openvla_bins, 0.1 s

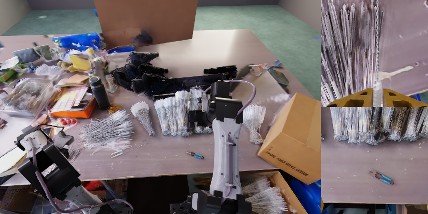R 175 60 681, -5 22 97, 100 -3 5, 94. L -470 251 801, 4 55 83, 96 21 -19, 7. Camera 854, 0 -66 -75

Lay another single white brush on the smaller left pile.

128 128 128 128 128 128 255 118 136 132 123 125 125 0
